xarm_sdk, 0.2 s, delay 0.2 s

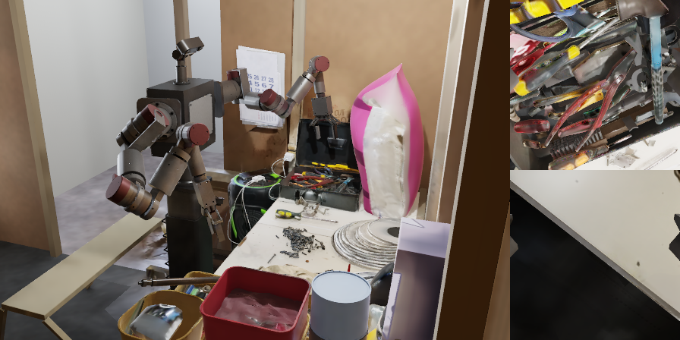R 310 -473 141, 29 -2 -96, 63 -75 20, 83. L 470 405 245, 20 -3 -98, 92 -35 20, 82. Camera 902 -1736 881, -32 88 -34, 94 35 0
right.set_servo_cartesian([310.3, -473.2, 141.4, 167.9, -11.7, 42.6])
right.set_gripper_position(849)
left.set_servo_cartesian([470.0, 404.7, 244.8, 168.4, -2.4, 69.7])
left.set_gripper_position(842)

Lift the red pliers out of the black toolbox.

right.set_servo_cartesian([312.4, -473.7, 142.8, 168.0, -11.8, 42.6])
left.set_servo_cartesian([509.6, 381.0, 215.0, 169.1, -11.3, 58.7])
